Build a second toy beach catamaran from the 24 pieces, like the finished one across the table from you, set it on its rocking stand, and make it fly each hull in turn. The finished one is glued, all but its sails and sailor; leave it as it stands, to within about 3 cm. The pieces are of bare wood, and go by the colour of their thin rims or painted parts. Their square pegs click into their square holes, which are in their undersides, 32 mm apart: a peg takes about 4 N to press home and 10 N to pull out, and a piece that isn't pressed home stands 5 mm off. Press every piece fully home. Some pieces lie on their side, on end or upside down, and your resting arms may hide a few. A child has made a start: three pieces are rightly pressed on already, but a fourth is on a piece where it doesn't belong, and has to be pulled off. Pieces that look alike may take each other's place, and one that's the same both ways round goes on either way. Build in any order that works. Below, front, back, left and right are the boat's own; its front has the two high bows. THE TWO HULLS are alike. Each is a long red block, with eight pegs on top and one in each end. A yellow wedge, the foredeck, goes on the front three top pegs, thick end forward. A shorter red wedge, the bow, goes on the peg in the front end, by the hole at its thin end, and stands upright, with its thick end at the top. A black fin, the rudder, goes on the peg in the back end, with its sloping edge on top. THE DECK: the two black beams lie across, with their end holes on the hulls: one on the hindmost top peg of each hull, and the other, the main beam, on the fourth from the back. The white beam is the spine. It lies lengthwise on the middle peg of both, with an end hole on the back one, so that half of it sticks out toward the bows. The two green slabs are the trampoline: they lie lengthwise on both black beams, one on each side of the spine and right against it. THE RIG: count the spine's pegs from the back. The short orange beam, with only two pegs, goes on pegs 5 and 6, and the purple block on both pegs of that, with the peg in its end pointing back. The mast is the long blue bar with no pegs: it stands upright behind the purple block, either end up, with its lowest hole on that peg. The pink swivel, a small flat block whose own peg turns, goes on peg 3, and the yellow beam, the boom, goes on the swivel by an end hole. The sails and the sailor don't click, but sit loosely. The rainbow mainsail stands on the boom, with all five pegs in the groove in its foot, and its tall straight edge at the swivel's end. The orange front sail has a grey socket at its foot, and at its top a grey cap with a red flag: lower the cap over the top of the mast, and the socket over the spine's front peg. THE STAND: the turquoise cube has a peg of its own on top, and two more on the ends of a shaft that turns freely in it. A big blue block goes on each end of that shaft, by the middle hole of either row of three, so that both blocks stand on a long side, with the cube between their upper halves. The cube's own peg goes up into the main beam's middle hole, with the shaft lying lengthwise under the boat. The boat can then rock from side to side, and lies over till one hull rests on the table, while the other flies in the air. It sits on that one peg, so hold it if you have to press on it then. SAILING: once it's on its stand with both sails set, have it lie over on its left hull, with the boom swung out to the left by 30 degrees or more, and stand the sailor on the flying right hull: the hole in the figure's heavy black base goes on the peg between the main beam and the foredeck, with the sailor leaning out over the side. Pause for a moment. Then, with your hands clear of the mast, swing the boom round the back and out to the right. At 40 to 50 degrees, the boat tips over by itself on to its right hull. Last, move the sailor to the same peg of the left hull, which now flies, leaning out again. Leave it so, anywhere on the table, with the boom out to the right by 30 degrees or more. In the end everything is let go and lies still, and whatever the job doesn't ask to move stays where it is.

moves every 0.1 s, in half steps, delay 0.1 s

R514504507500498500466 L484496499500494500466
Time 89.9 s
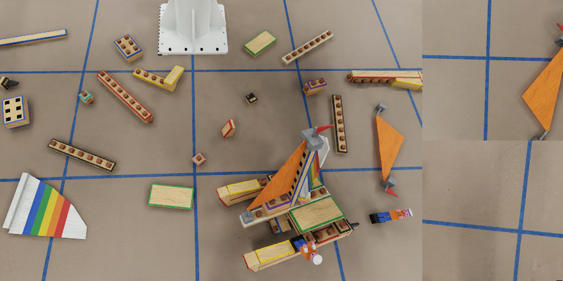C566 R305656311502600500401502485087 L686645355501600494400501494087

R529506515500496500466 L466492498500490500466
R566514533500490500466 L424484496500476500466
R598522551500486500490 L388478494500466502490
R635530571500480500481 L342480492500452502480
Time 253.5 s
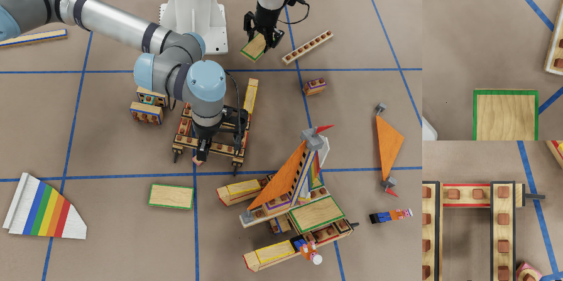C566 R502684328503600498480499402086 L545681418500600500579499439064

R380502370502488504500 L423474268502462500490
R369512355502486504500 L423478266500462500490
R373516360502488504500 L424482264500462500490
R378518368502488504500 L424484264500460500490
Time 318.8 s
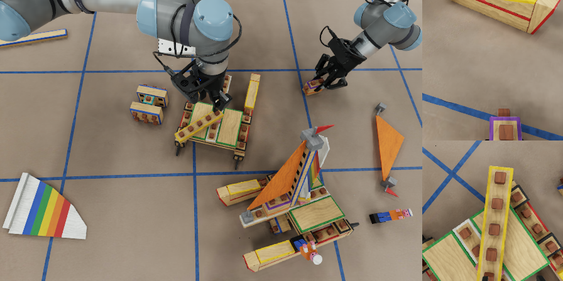C566 R500671359501600501426501568054 L598696395453586483468501595032

R305516629512398509500
R299518632512394509500
R295520634514392509500
R293520634514392509500
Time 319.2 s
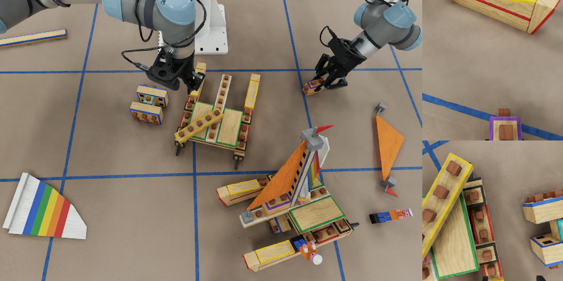C566 R477673375497600505405496531054 L598696395453586483468501595032

R293520634514390509500
R291520634512390509500
R291520634512390507500
R291520634512390507500
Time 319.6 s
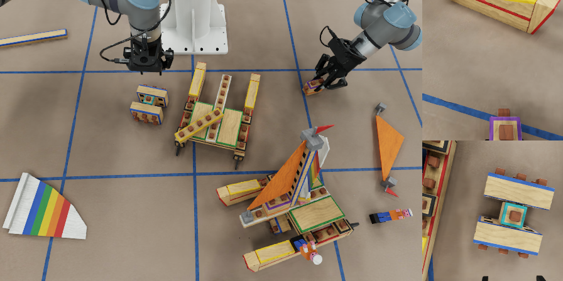C566 R453675391491599507401492485054 L598696395453586483468501595032

R293520634512390507500
R293518632512390507500
R295518632512390509500
R293518632512390509500
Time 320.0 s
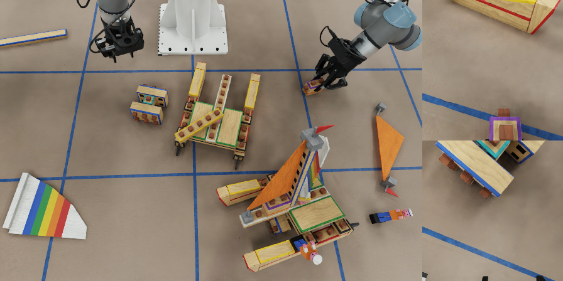C566 R424679409484598506422491438054 L598696395453586483468501595032

R295518630512390509500
R295516630512390509500
R295516630512390509500
R295516628514392507500
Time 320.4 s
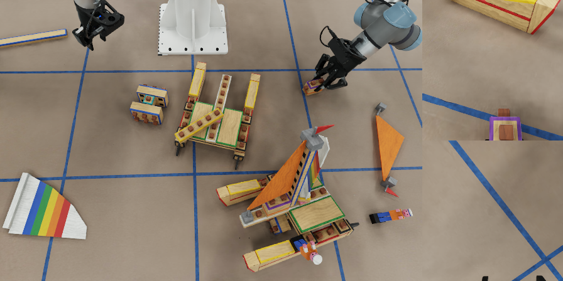C566 R403681423479598503453492412054 L598696395453586483468501595032

R297514628514392507500
R310514617512400507500
R325512608510406506500
R353508589508420504500
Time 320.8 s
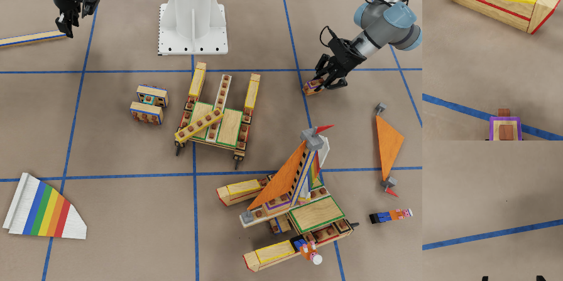C566 R376684440475597497500497400054 L598696395453586483468501595032

R378506574508434504500
R409504554506450502500
R432504539504464502500
R457502522502478502500
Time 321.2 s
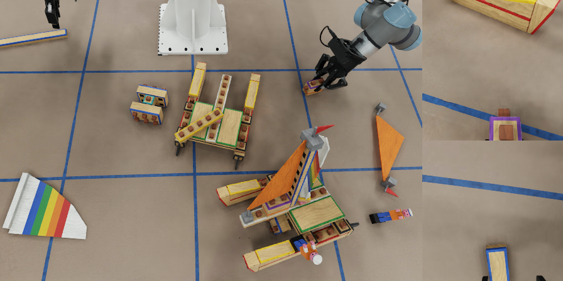C566 R365684448475597494522499402054 L598696395453586483468501595032

R473502513502486502500
R484502505500494500500
R490502502
R494500500
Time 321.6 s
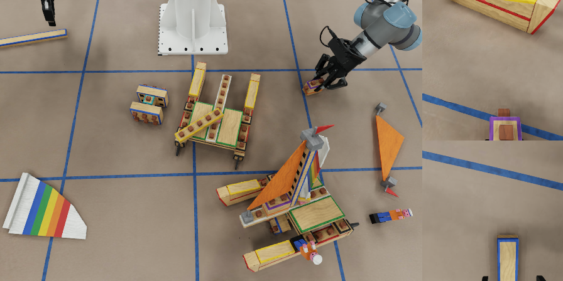C566 R362685449475597493527500404054 L598696395453586483468501595032

R496500500
hold
hold
hold
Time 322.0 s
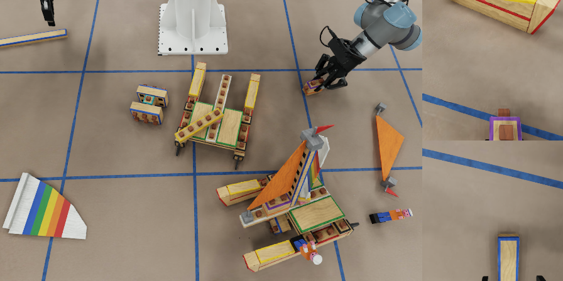C566 R362685449475597493527500404054 L598696395453586483468501595032

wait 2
R502514500
R504528500
R504550498500498502500
R506568498
R502576498
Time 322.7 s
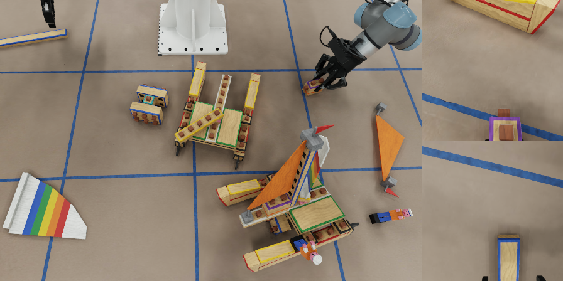C566 R362688449475597493527500404054 L598696395453586483468501595032

R496582496
R494570498
R494558498
R496538498
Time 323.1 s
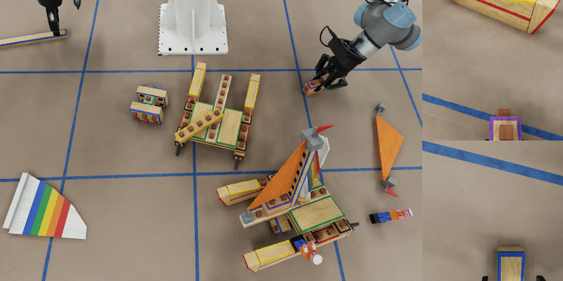C566 R361698448474596492528500404054 L598696395453586483468501595032

R498524500
R502512500
R502506500
R504504500
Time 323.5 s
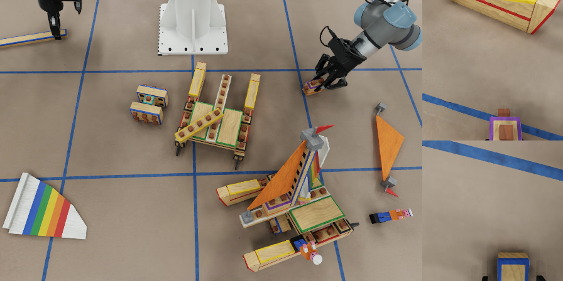C566 R360700448474596492528500404054 L598696395453586483468501595032

hold
hold
hold
hold
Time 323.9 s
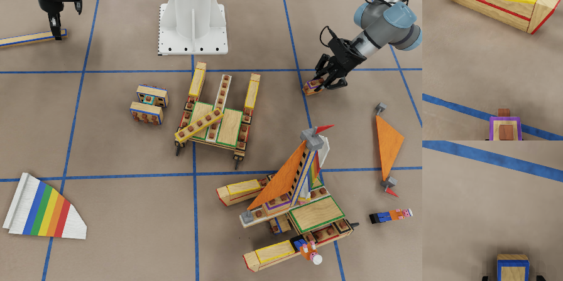C566 R361701448475596493528500404054 L598696395453586483468501595032

hold
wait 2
R498498500500500500460 L500484500
R498498500500500500460 L500470500
R498498500500500500460 L484450501498502502490
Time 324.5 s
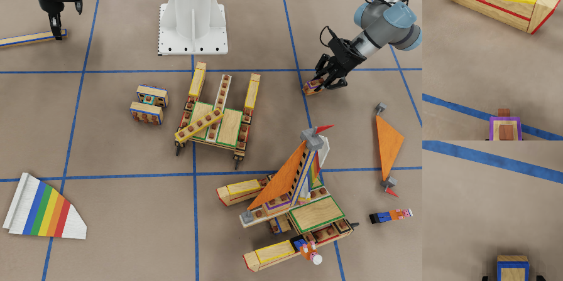C566 R361701448475596493528500404054 L598696395453586483468500595032

L470434505494502504490
R498498500500500500461 L427418508486504509490
R500500500500500500469 L391404513479506515490
R500482500500500500469 L353396517471510521490
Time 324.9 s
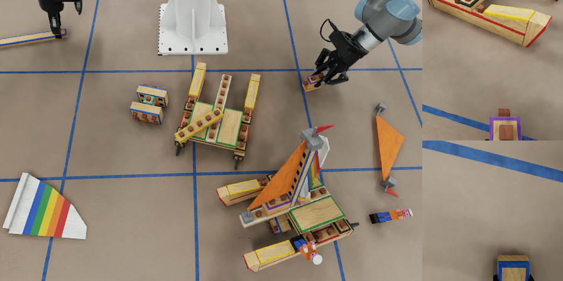C566 R361700448475596493528500404031 L591686395449584480469504595032

R502466500500500500469 L327390522467512524490
R516446497504508500490 L309392525463512528490
R530432493510516500490 L296396526460512530490
R561424489520534501490 L286410528458514532490
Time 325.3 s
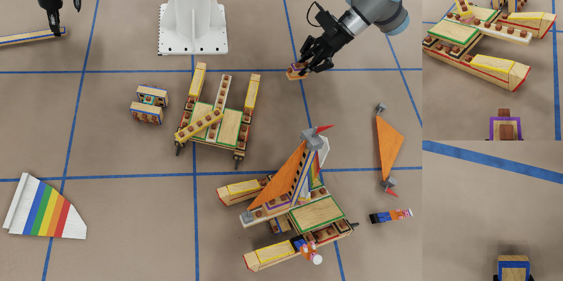C566 R362696448475597494526501403031 L572675398441576472473514595032

R587422482528550501490 L278422527456514532490
R622414470534570500490 L274444529456514532490
R650408459538586498490 L272460529456514534490
R668406432537604490490 L286476528458512532490
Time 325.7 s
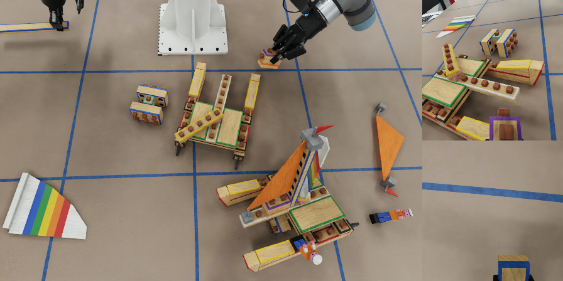C566 R372687446474596511503512401031 L545667401430561464476528593032

R679406407533618482490 L302490526461512528490
R675416368529624473490 L331496524467510524490
R666426338524628465490 L355500521471508521490
R655438313524624463490 L391500517479506517490
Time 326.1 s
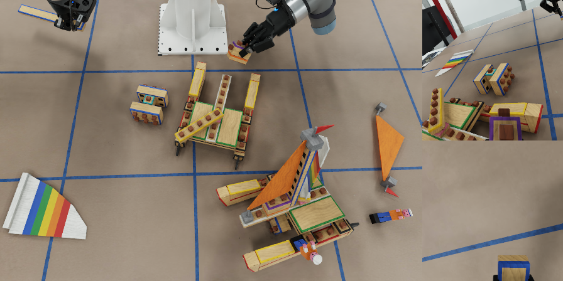C566 R393677435493594533458527413031 L522665404421546459477539589032

R648444299524622463490 L417502512483504511490
R650446297530618465490 L448500507490504507490
R654446299536614470490 L470500505494502504490
R665442314541614472490 L484500503
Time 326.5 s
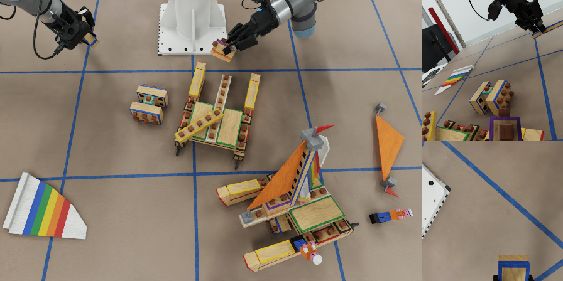C566 R411671411526589537426543448031 L513666405419540458476544587032

R677440326547614474490 L492500502
R691436353555614477490 L496500502
R706436374561614477490
R723434411567612473490
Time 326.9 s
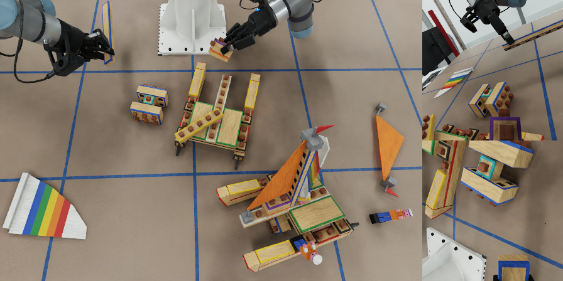C566 R432664392552578535418557495031 L512665405418539458476544587032

R739434438571612471490
R753434478576608466490
R766436515580606460490
R763442559580594456490
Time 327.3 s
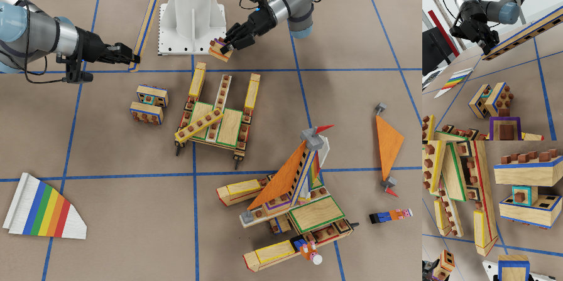C566 R457658386572564526431560540031 L512666405418539458476544587032

R754448593578582452490
R721458613568564453490
R686470621558548457490
R649484605544534464490
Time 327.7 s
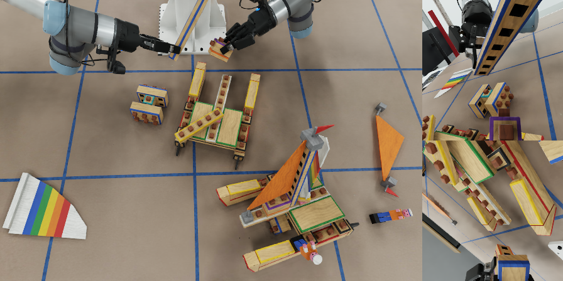C566 R488652398590540515464551578031 L512666405418539458476544587032

R622496588533524472490
R593506561521516481490
R570512537513508489490
R547510520506504494490
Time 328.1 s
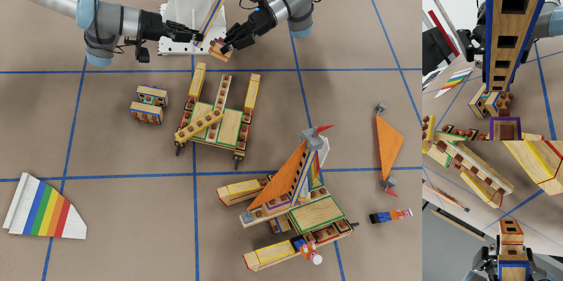C566 R500652406595530512475545585031 L512666405418539458476544587032

R530508509
R518504503
R510502500
R506502500
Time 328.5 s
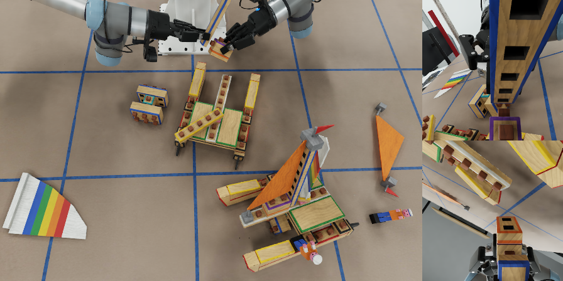C566 R503653408595529512476545586031 L512666405418539458476544587032

R504500500
hold
hold
hold
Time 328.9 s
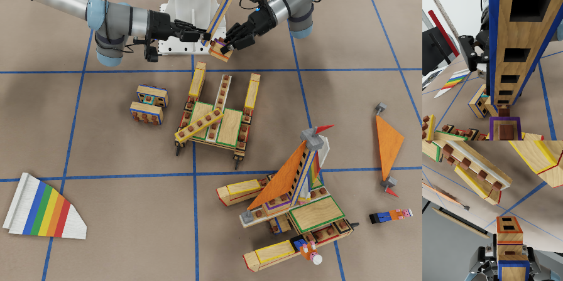C566 R504653408595529512476545586031 L512666405418539458476544587032

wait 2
R502502500
R502502500
R504504500500500498490
R506504500
R506504500
R506504500
R506504500
R506504500
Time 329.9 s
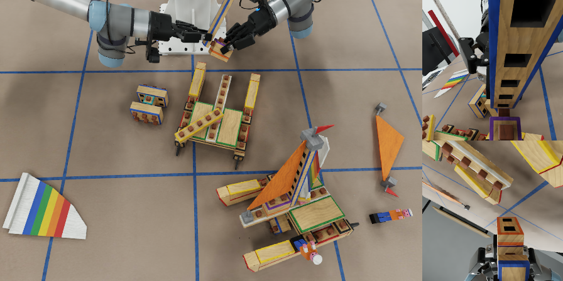C566 R504654408595528512476545586031 L512666405418539458476544587032

R506504500
R506504500
R504504500
R504504500
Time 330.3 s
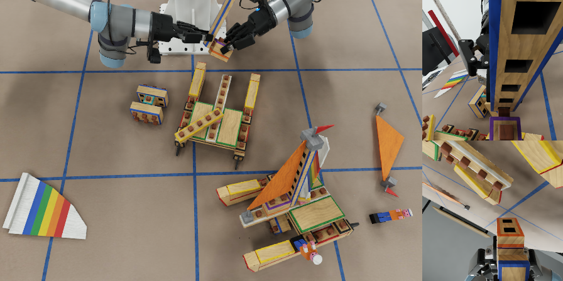C566 R505655408595528512476545586031 L512666405418539458476544587032

R504504500
R504504500
R504504500
R506504500
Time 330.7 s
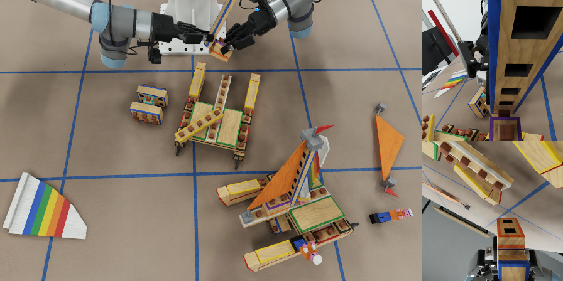C566 R506655408595528512476545586031 L512666405418539458476544587032

R506504500
R506504500
R506504500
R506504500
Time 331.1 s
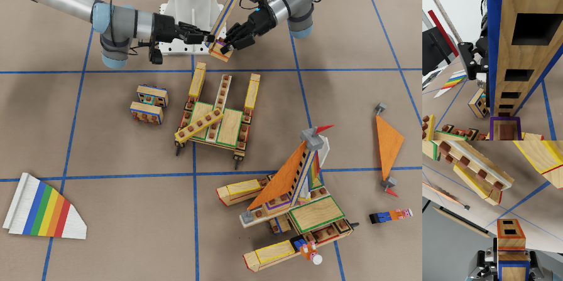C566 R506655408595528512476545586031 L512666405418539458476544587032

R506504500
R506502500
R506502500
R506504500
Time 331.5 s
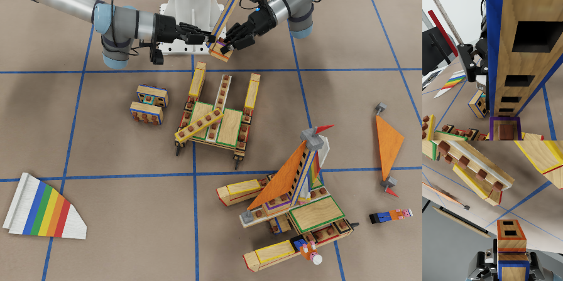C566 R507656407595528512476545586031 L512666405418539458476544587032

R506504500
R508504500
R504504500
R506506500
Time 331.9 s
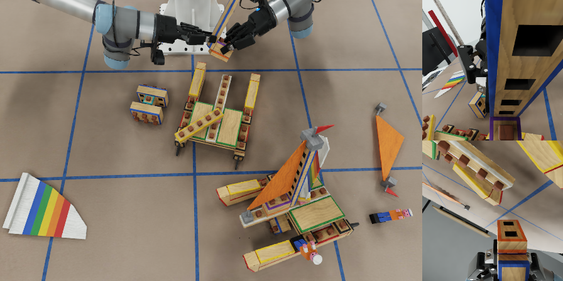C566 R508656407595528512477545586031 L512666405418539458476544587032

R500500500
hold
hold
hold
R500500500500500500518
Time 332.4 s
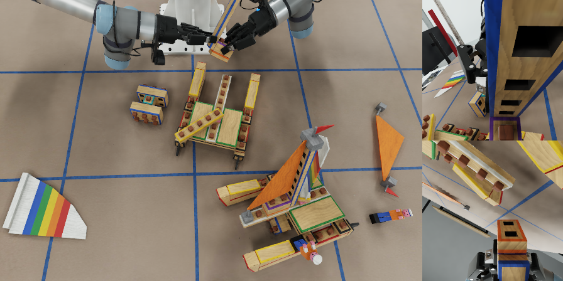C566 R508656407595528512476545586031 L513666405419540458476544587032

R498500500500500500518
R500500500500500500518
R500500500500500500518
R482494499500500500513
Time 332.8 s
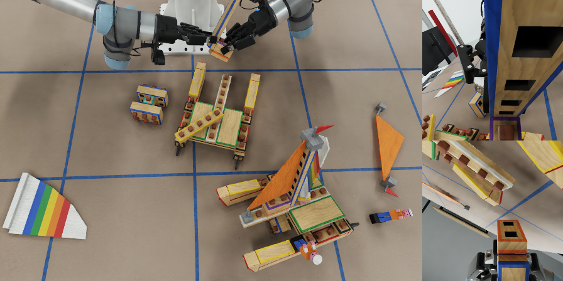C566 R508656407595528512476545586049 L512666405418539458476544586032

R466490496
R433486483504506502500
R405484467506510502500
R373494432516528509500 L500502490506492500490
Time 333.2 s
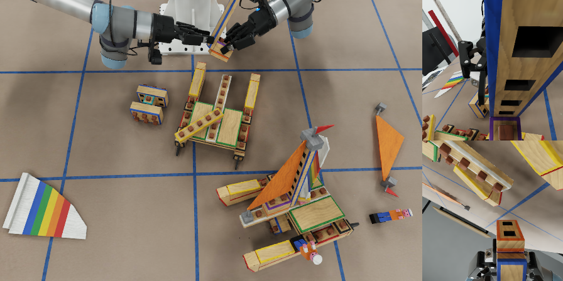C566 R503655407595528511477544587049 L512665405418539458476544587032

R351506401523544513500 L501504482512482499490
R334518372533558518500 L502508458526460497490
R325528351539568522500 L505510440540440496490
R320532341541574522500 L506514420552420493490
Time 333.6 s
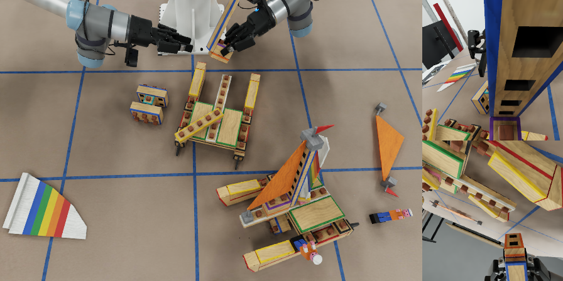C566 R485656394594533496492534594049 L512666402423543453468538587032

R316536335543578524500 L509516406562404493490
R316536333543580524500 L511516398567396491490
R314538333543580524500 L513514395569392491490
R314538333543582524500 L515514397567394491490
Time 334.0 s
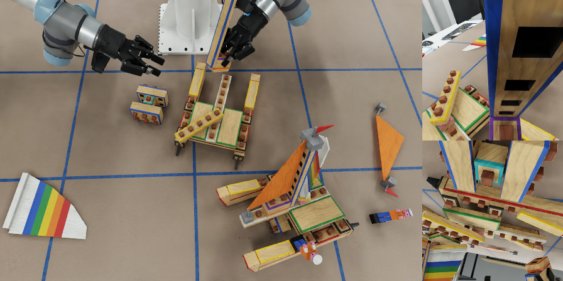C566 R464661374585546474520517596049 L512669391446561441437517575032

R312538333543582524500 L517512401565396491490
R312538333545582524500 L518514411559404491490
R312538335545582524500 L518514419554412493490
R312538335545580524500 L515520433544426494490
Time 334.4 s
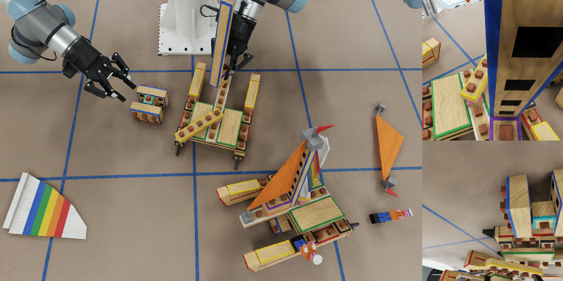C566 R442666354568560458550504586049 L513671379474578443411504546032

R310538336545580524500 L513524447536440494490
R310538336545580524500 L510530462524460495490
R310538336545582524500 L507536476516474497490
R310540336545582524500 L505530486508486498490
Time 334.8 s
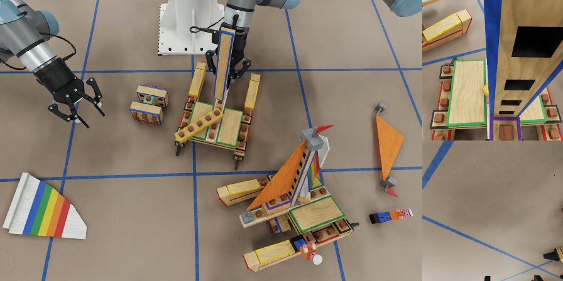C566 R420671334545575452576496565049 L514674373488586450403500525032

R312538339545582524500 L504522492504492498490
R312538339545582524500 L502514496
R312536341543582524500 L502508498
R323534351541576522500 L502504498
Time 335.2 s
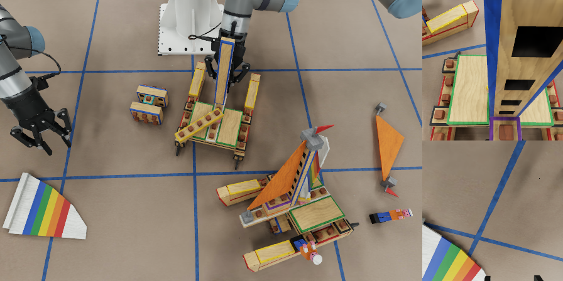C566 R397676314521587456594496535049 L514676373489587452402500522032

R335530362539572522500 L502504498
R360524381533562518500
R379520398529552515500
R408514423521540511500
